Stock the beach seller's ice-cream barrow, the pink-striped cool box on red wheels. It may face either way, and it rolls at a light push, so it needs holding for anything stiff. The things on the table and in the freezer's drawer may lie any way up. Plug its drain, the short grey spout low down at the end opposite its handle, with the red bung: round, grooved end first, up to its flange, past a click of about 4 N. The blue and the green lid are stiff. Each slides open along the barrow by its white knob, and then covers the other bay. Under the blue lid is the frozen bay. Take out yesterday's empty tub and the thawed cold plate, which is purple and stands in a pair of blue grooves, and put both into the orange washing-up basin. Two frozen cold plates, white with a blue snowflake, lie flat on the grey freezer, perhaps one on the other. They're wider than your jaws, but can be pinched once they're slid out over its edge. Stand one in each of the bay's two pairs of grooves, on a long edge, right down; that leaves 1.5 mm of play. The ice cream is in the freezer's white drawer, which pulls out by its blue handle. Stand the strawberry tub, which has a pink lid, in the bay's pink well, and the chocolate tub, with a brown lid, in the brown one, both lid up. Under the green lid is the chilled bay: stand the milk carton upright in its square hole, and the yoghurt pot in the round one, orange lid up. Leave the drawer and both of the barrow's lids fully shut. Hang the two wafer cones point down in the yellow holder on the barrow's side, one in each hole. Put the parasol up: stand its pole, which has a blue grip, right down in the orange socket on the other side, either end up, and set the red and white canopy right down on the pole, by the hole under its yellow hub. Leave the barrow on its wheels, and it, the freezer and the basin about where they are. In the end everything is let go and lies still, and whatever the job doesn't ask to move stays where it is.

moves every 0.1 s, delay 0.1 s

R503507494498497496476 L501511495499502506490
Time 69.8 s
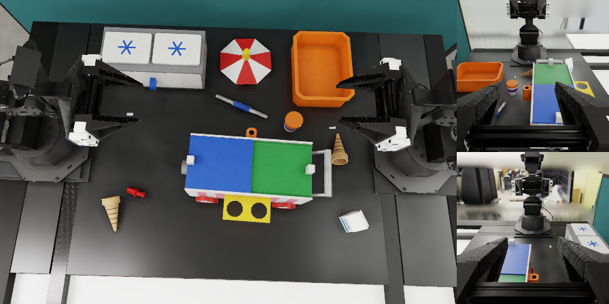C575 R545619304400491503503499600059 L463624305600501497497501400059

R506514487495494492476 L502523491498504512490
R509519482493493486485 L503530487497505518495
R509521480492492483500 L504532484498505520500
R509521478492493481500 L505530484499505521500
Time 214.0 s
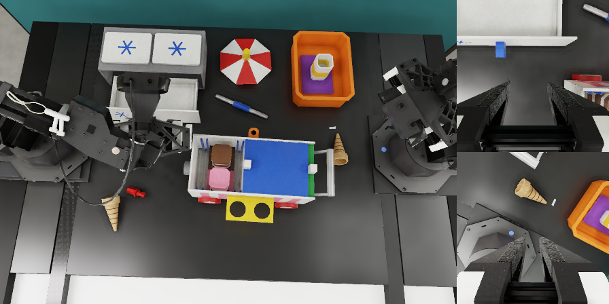C575 R576640303483599500453492588017 L460663307502585553600501496042

L482518512509501500500
L483525514510500500500
L481530515511500500500
L486524511509501501500
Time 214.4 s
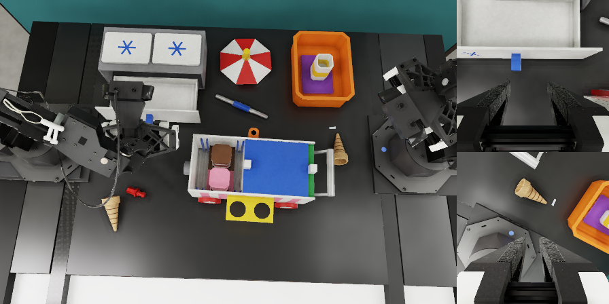C575 R576640303483599500453492588017 L455670311503579561600499496042

L491522510508501501500
L494522509507500501500
L495523509507500502500
L495519507507500502500
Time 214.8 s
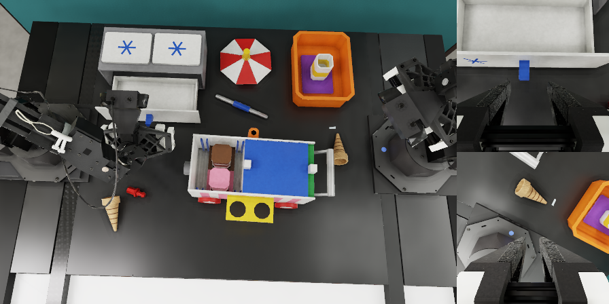C575 R576640303483599500453492588017 L452677314503574567600499497042

L496515506505501502500
L497512506504501502500
L497510507503500501500
L497509507
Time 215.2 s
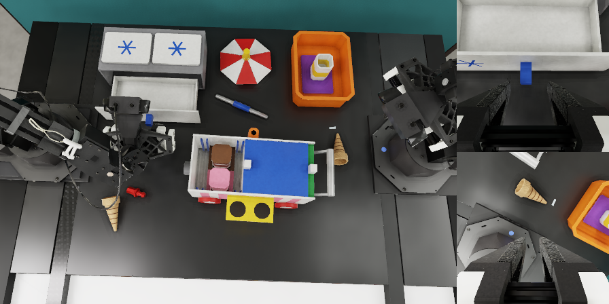C575 R576640303483599500453492588017 L452680315504572569600499496042

L498510507
L498509508
L497509509502499502500
L497506507
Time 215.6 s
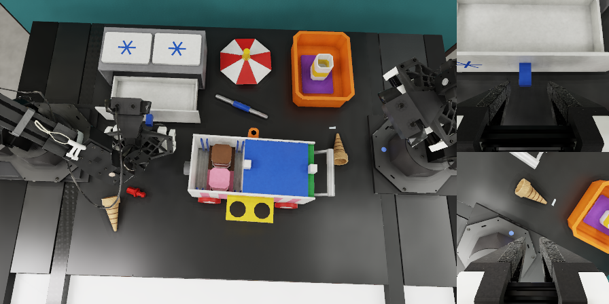C575 R576640303483599500453492588017 L452683316504572569600499495042

L497504505
L496503505
L497503505
L497503504
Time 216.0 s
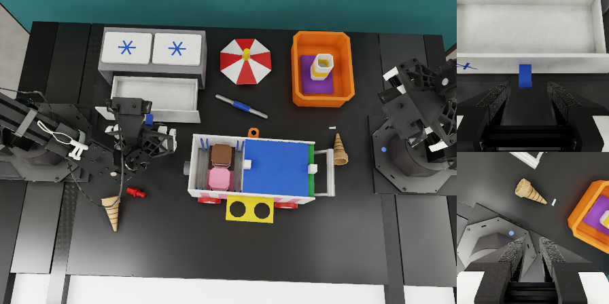C575 R576640303483599500453492588017 L452683317504571570600500495042

L498501503
L498500502
L498500502
hold
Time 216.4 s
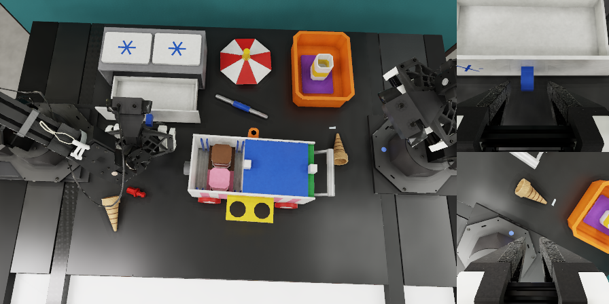C575 R576640303483599500453492588017 L452684317503571570600500496042

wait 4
L499499500
L499499510
L500499519
L501499527
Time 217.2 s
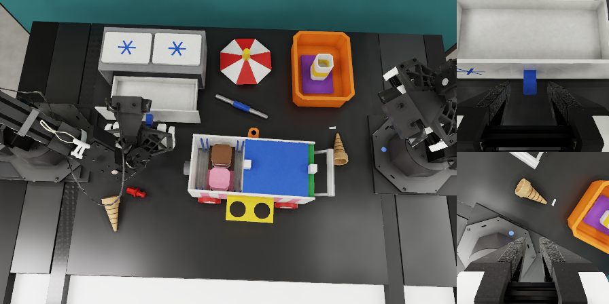C575 R576640303483599500453492588017 L451684321502570571600501497042

L502498529
L503497529
L502497529
L502497529
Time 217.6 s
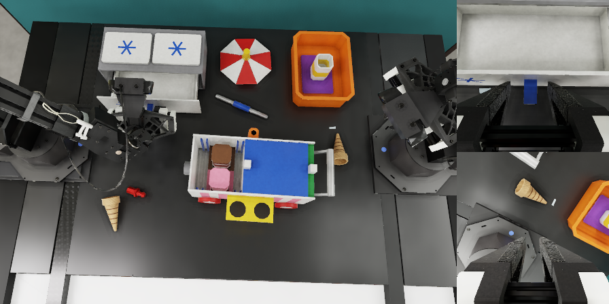C575 R576640303483599500453492588017 L451684332501571571600501497042

L502497529
L503498519
L502497516
L503497515
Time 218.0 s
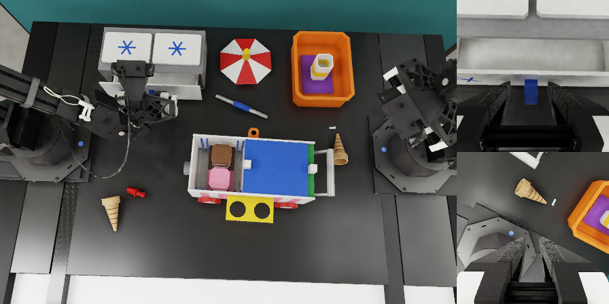C575 R576640303483599500453492588017 L452684338501571570600501497042

L502497517501502499500
L502497513
L502497510
L503498509
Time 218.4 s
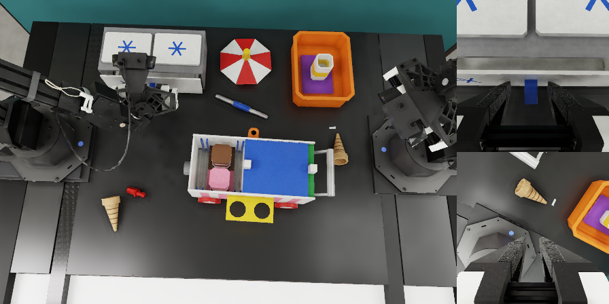C575 R576640303483599500453492588017 L452684343502570571600501496042

L503498509
L503498509
L503498509
L503498508
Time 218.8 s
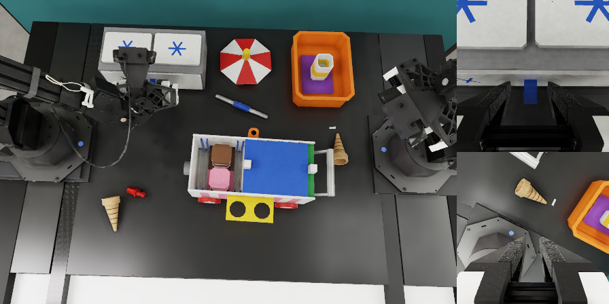C575 R576640303483599500453492588017 L452684346502571571600500496041

L503498505
L502498504
L502498504
L502498504
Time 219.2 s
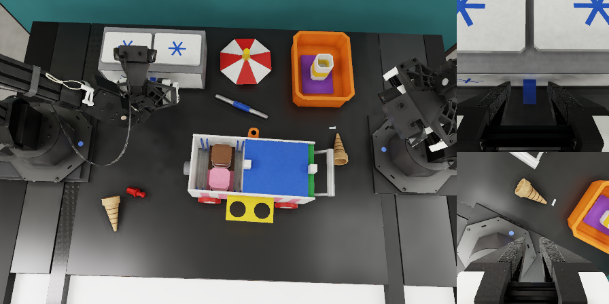C575 R576640303483599500453492588017 L452684346503571570600500496041

L502498504
L502498504
L502498504
L501498503
L501498501
hold
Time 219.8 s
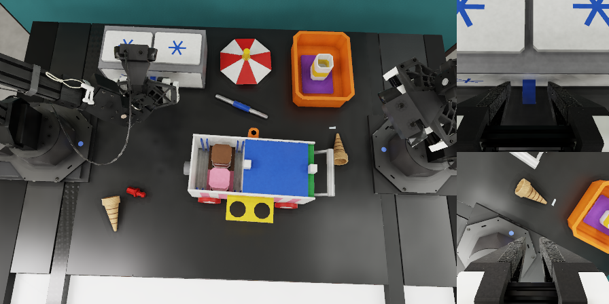C575 R576640303483599500453492588017 L452684347503571571600501495041

hold
hold
hold
L501498500
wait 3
L500490491
L500480482499500500500
L502468482492500500500
L506462483486502500500
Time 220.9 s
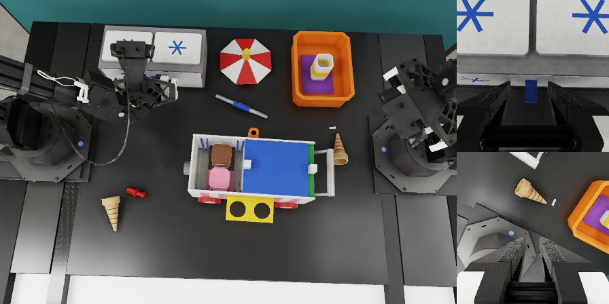C575 R576640303483599500453492588017 L452678345501572570600502496041

L511461499481501499500
L513463512479500499500
L516472523481499499506
L519480527483499498506
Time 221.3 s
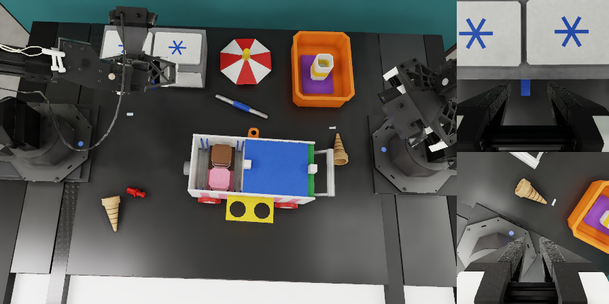C575 R576640303483599500453492588017 L456663350500587550600502495045

L521486525484500498500
L521493527484500499500
L522497529485501499500
L523499532485500499500
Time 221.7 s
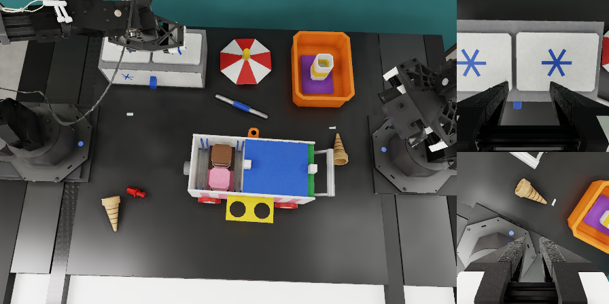C575 R576640303483599500453492588017 L461659362500594534600502496047

L519500522489500498500
L518505520488501498500
L519508518487502499500
L518509519488501499500
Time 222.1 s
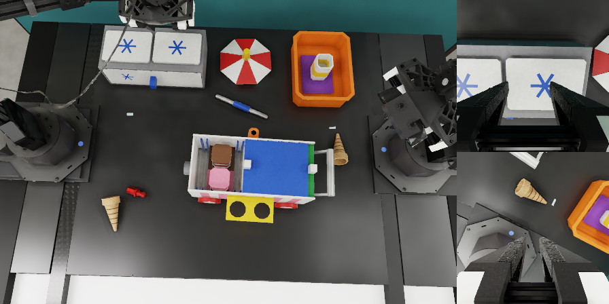C575 R576640303483599500453492588017 L464660370499598521600502495047

L516508515490500499500
L515509509491501498500
L514510504491501498500
L512510503492501498500
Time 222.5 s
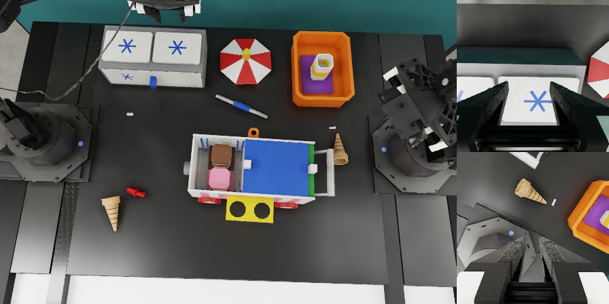C575 R576640303483599500453492588017 L466663375499600510600502496047

L512508502494501498500
L511506500496501498500
L510506497496501498500
L509508497496502498500
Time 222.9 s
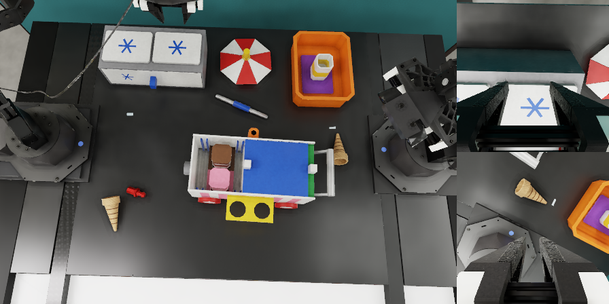C575 R576640303483599500453492588017 L467665377499600504600501497047

L509510496496502499500
L509508497
L509504496
L509502496
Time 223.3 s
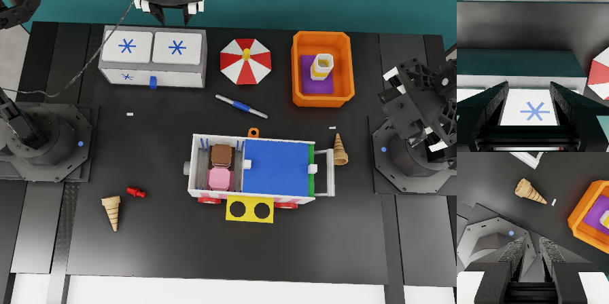C575 R576640303483599500453492588017 L467668377498600500600502496047

L509501496
L509501496
L509501496
L507501496
L505500497
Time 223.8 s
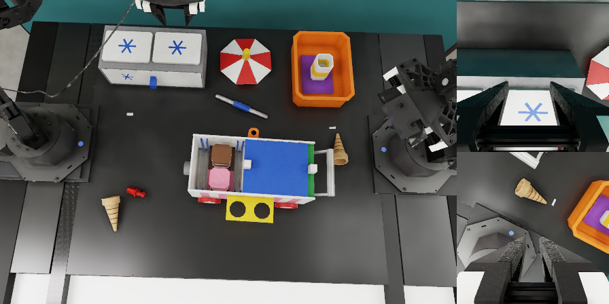C575 R576640303483599500453492588017 L468668377499600500600501496047

L505500497
L503500497
hold
hold
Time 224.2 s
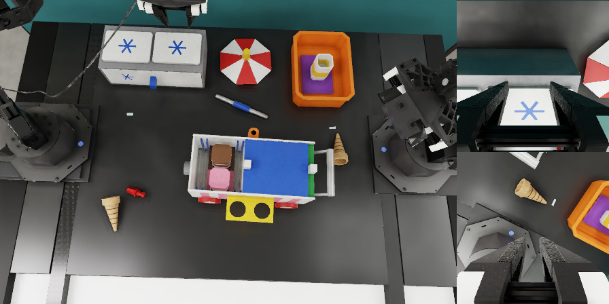C575 R576640303483599500453492588017 L469668376500600500600500495047

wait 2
L499503500
L499506500
L499508500
L498511499
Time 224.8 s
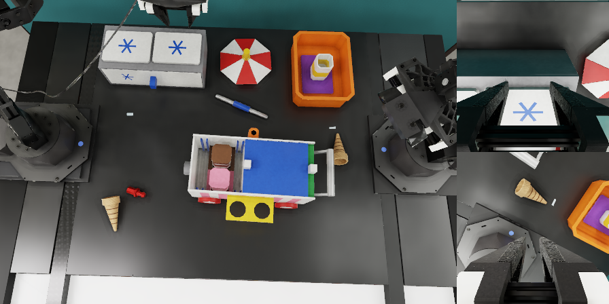C575 R576640303483599500453492588017 L470668377501600501600499495047

L497513498
L497511498
L497508498
L497506498
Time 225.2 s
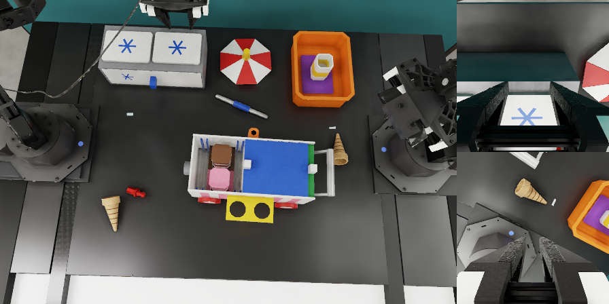C575 R576640303483599500453492588017 L470671377501600501600499495047

L497505498
L497504498
L497504498
L497503498
L498502499
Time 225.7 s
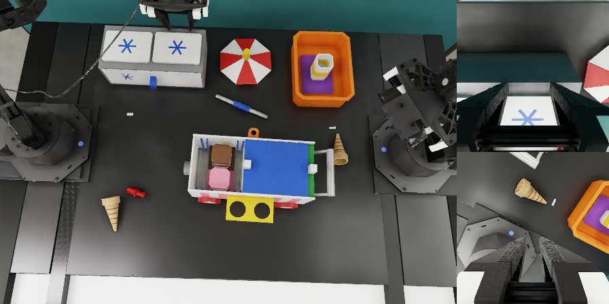C575 R576640303483599500453492588017 L469672377500600500600500495047

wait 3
L500498500
L500496500501500499500
L500496493
L500496487
L499496482
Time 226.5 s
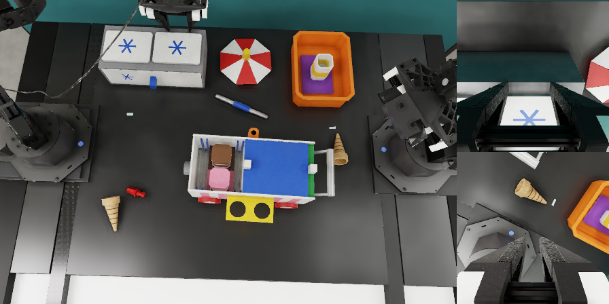C575 R576640303483599500453492588017 L469672375500600500600500495047

L500496480
L501496480
L501495482
L501496485
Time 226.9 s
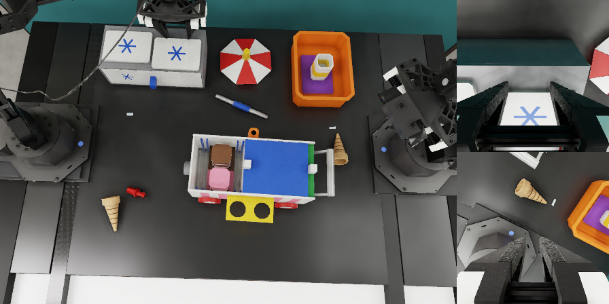C575 R576640303483599500453492588017 L468672369500600500600500495047

L501496487
L500496489
L500496489
L501496489
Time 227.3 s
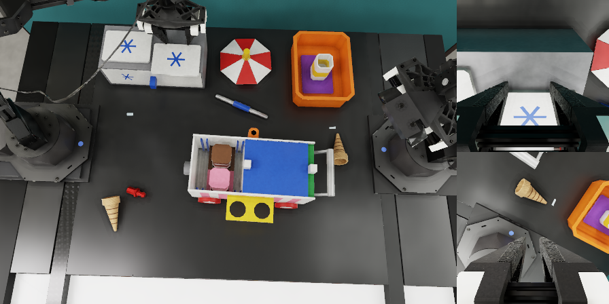C575 R576640303483599500453492588017 L468672366500600500600500495047

L501496491
L501497494500500499500
L501499497
L500499497
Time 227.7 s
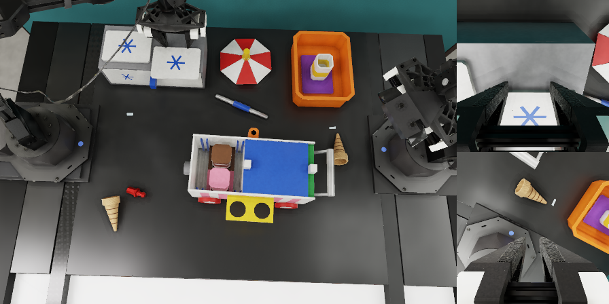C575 R576640303483599500453492588017 L468672364500600501600500495047

L500499498
L500499498
L501499498
L501499498
L501499498
L500499498
hold
L501499498
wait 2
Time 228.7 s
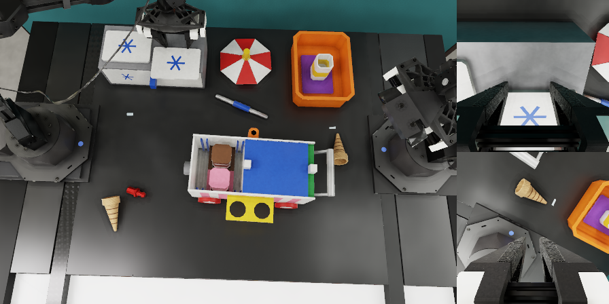C575 R576640303483599500453492588017 L468672364500600501600500495047

hold
hold
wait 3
L500494506
L500489512
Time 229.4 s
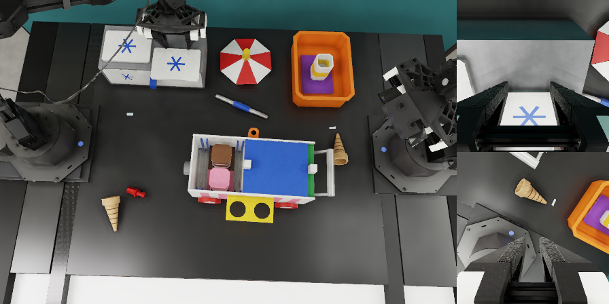C575 R576640303483599500453492588017 L468672363500600500600500495047

L498474515
L495463517
L481466519
L471471520
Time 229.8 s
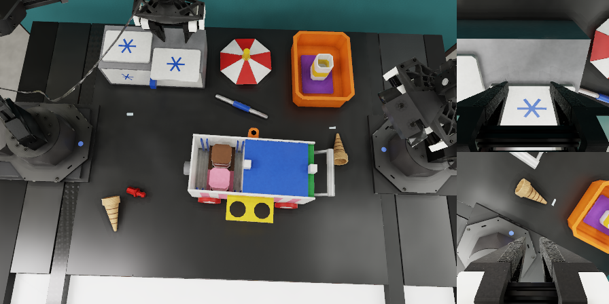C575 R576640303483599500453492588017 L465663367499600499600501494047

L469478520
L464488518
L461496516
L459500516
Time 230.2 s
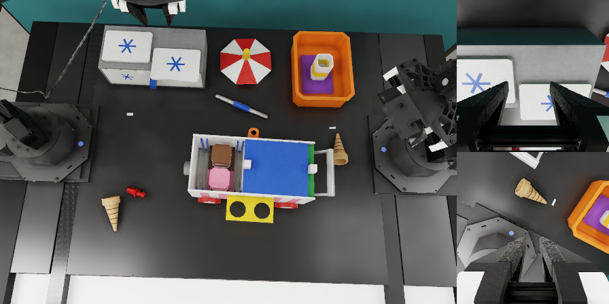C575 R576640303483599500453492588017 L453659372500600500600500494047

L462505515500499500500
L468509513
L474510511
L478509509
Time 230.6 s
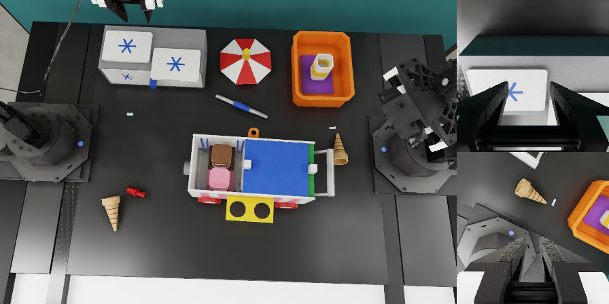C575 R576640303483599500453492588017 L443662375500600499600500495047

L483507508
L488507506
L492508505
L494507505
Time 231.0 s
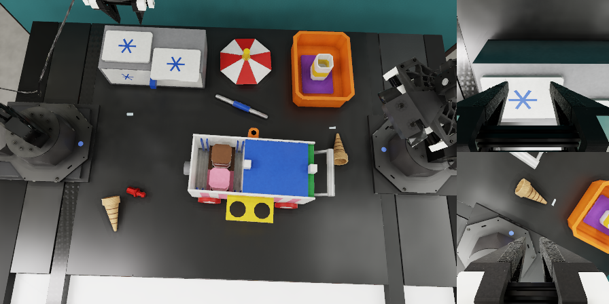C575 R576640303483599500453492588017 L440665376500600499600500495047

L494508505
L494508505
L494509505
L495507505
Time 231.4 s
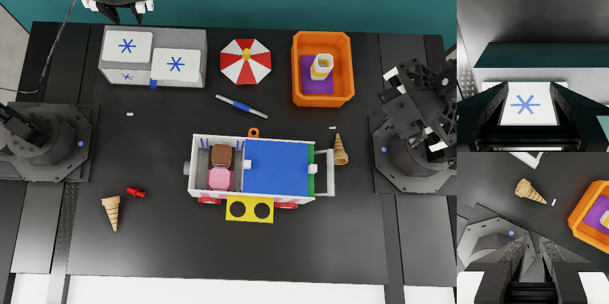C575 R576640303483599500453492588017 L439666376501600500600499495047

L496505504
L497504504
L497503503
L497503503
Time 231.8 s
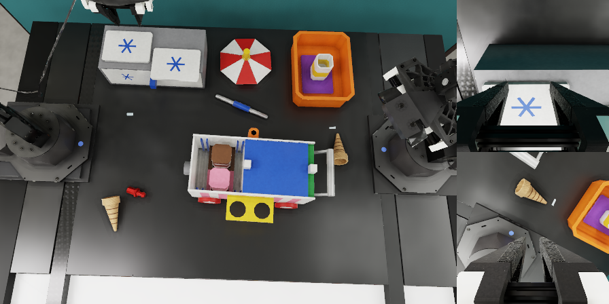C575 R576640303483599500453492588017 L439667377501600500600499495047

L496504503
L497503503
L499503502
hold
hold
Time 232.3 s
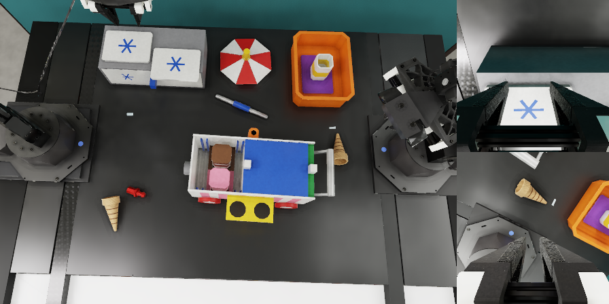C575 R576640303483599500453492588017 L438668377501600499600499495047

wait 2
L500503501
L500506500
L500508500
L499509500
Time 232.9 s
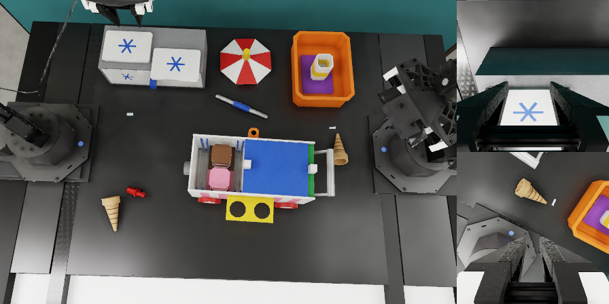C575 R576640303483599500453492588017 L439669377501600500600499495047

L499509500
L500507500
L499504500
hold
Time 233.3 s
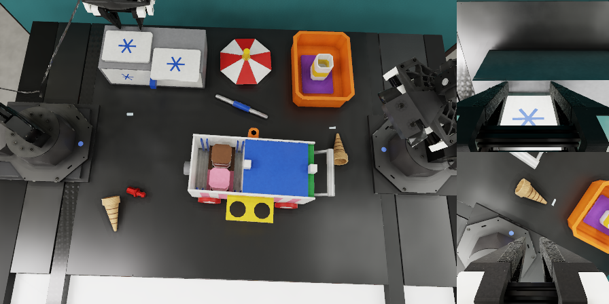C575 R576640303483599500453492588017 L439671377501600500600499495047

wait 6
L500498500501500500500
L500497500
L501497494
L501497488
L501496482
L502497480
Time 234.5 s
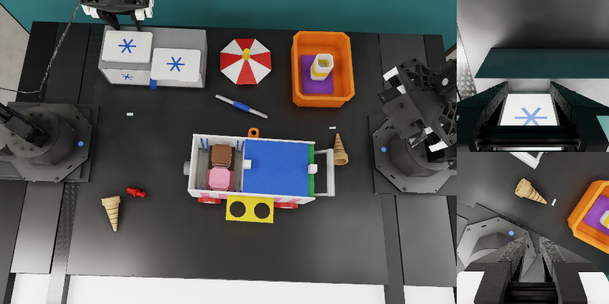C575 R576640303483599500453492588017 L437672374500600500600500495047

L502497480
L502496483
L502497486
L503496488
